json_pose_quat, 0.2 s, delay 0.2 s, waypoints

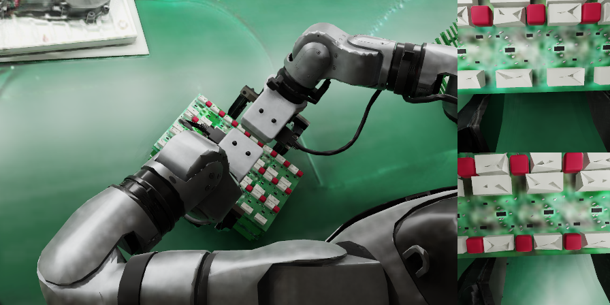R 256 -32 15, -22 29 -93, 82 57 -1, 65. L 183 71 16, 20 -31 -93, -82 -58 2, 64. Camera -30 373 724, 33 -44 -84, -33 -88 33
{"right": {"position": [0.256, -0.032, 0.015], "rotation": [0.166, -0.457, -0.870, -0.080], "gripper": 0.065}, "left": {"position": [0.183, 0.071, 0.016], "rotation": [0.096, 0.872, -0.451, 0.163], "gripper": 0.064}}

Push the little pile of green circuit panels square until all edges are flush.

{"right": {"position": [0.252, -0.025, 0.015], "rotation": [0.177, -0.449, -0.871, -0.090], "gripper": 0.064}, "left": {"position": [0.182, 0.069, 0.017], "rotation": [0.093, 0.873, -0.450, 0.163]}}
